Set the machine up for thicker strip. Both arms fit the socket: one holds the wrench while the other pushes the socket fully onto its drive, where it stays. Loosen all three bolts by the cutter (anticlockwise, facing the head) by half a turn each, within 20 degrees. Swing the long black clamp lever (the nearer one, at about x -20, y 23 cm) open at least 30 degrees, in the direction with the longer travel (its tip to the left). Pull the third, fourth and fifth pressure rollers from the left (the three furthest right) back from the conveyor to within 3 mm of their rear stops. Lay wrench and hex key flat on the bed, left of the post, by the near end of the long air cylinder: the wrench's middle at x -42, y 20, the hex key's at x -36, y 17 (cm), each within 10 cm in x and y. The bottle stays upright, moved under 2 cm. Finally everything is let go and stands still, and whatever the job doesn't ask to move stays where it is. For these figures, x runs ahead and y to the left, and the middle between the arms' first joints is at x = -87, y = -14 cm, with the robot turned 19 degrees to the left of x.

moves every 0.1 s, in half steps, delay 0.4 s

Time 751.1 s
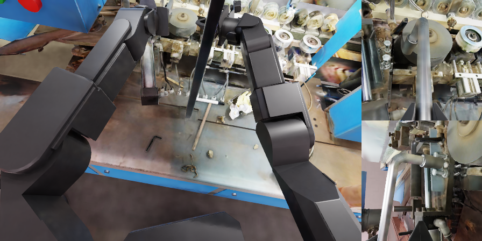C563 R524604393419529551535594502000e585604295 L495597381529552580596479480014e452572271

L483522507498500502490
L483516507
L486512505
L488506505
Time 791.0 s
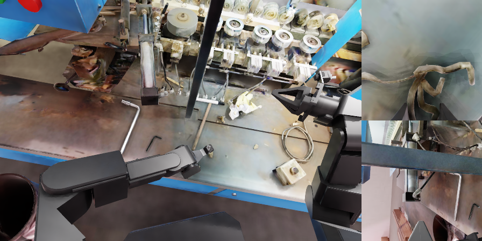C563 R575603326419528551534594502000e634642254 L526690294517598511550501413025e449612265

L512500499500474498500
L518498502500474498500
L520496502500476496500
L518496502502476496500
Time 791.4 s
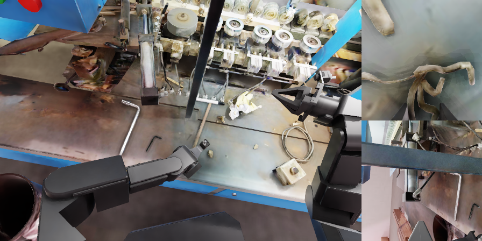C563 R575603326419528551534594502000e634642254 L524690295514598515568501426025e449617264

L514498503502474498500
L518498502500474498500e523530494
L520498502500474498500e525530494
L518500504500474496500
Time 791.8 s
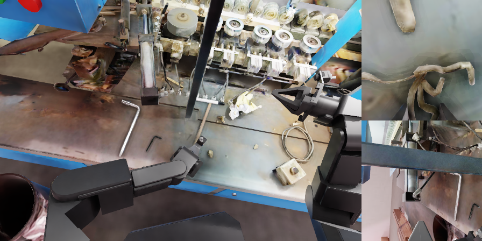C563 R575603326419528551534594502000e634642254 L524690296511598517581501442025e451621263

L511500507500474498500
L511500509500472498500
L511502511502470500500
L509502509500470500500
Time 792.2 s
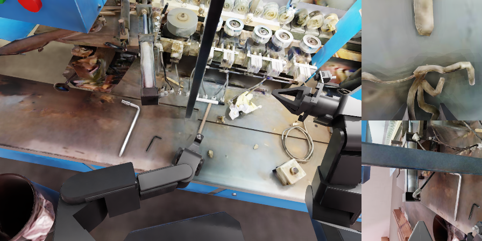C563 R575603326419528551534594502000e634642254 L526690296507598520591501459025e454625262

L507502507500484500500
L505502507
L501504506
L501504506
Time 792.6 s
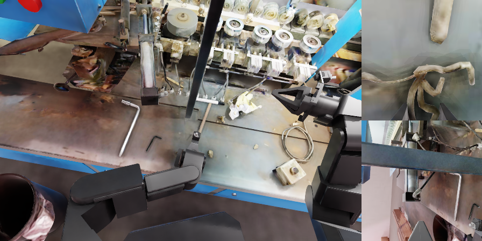C563 R575603326419528551534594502000e634642254 L527689297504598521598501479025e458628262

L501504506
L501502506
L502502502
hold
hold
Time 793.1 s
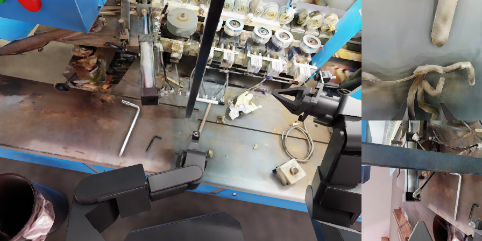C563 R575603326419528551534594502000e634642254 L527689297503598521598501483025e460629262

hold
hold
hold
hold
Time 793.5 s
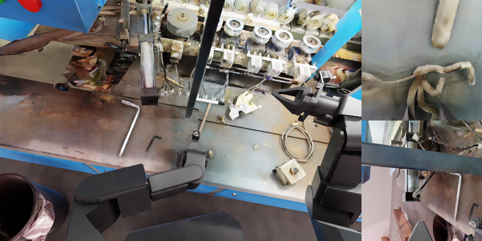C563 R575603326419528551534594502000e634642254 L527689298503598521599501483025e461629262

L498500502
L494502501
L494502501500500500514
L494502499500500500507
L492502499
L492502499
L494502499
L494502499
L494502499
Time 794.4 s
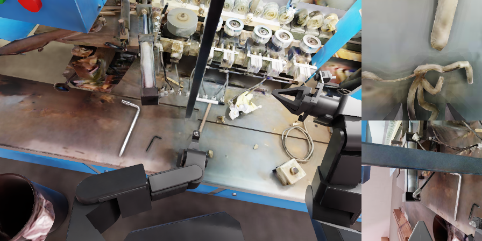C563 R575603326419528551534594502000e634642254 L527689298503598522598501483034e461629262

L494500499
L494500499
L494488501
L496476502
L508472519
L519474538
L525482552
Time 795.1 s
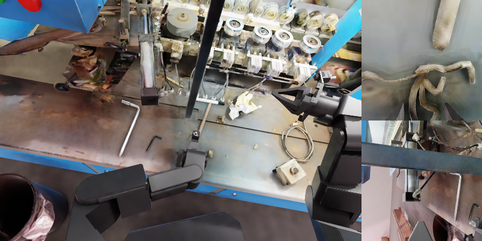C563 R575603326419528551534594502000e634642254 L527690298503598521599501483033e460629262

L532492551
L528494543
L516494528
L514494525
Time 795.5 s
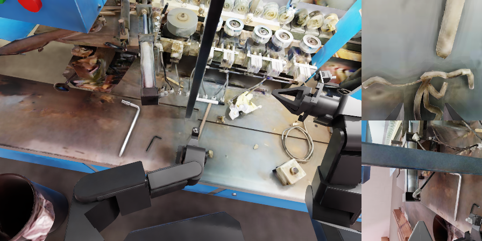C563 R575603326419528551534594502000e634642254 L527687301503598521598501483033e461627263

L520492524e523480516
L524490524e527480516
L520488524
L516496518
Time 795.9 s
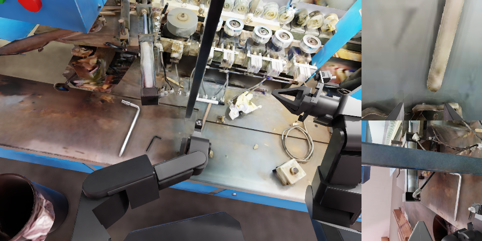C563 R575603326419528551534594502000e634642254 L530687308502598521599501483033e465625265

L515498515
L517496516
L519492514
L517490510
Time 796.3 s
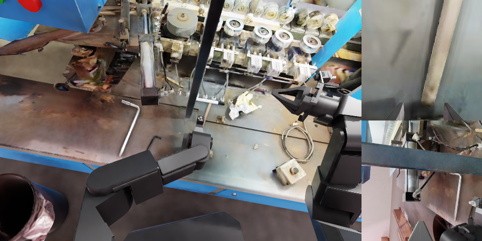C563 R575603326419528551534594502000e634642254 L531687312503598521599501483033e468623267

L516490505
L514492503
L514492503
L510492503
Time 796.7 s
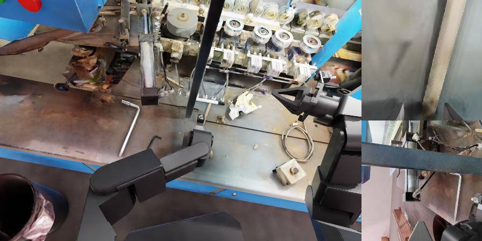C563 R575603326419528551534594502000e634642254 L532687314502598521599502483033e470623267

L506496501
hold
hold
L502506500
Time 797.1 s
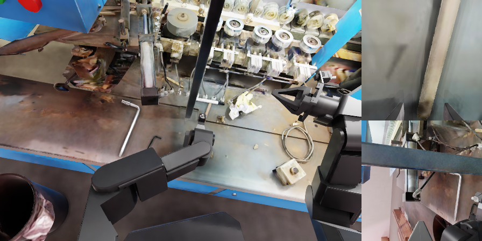C563 R575603326419528551534594502000e634642254 L533687314503598521599501483033e471623268

L500514500
L500520498
L500524496
L505522494
L509522489
